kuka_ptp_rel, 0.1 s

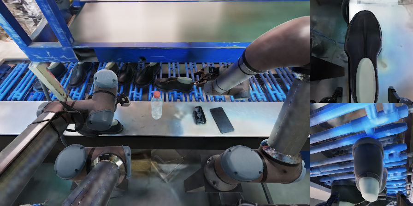R joints -90 -120 -127 3 140 -56, 535 -229 87, 29 77 -57, -94 35 0, 87. L joints -87 -55 -149 -64 103 97, 225 237 119, 2 23 -97, 100 -6 0, 74. Camera -117 -3 774, 56 1 -83, 1 -100 -1

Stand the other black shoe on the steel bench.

R: PTP_REL {A1 0.36, A2 -0.10, A3 0.17, A4 -0.06, A5 -0.17, A6 -0.02}
R: GRIP(87.6)
L: PTP_REL {A1 0.01, A2 0.21, A3 0.43, A4 -0.67, A5 -0.06, A6 0.01}
L: GRIP(74.0)
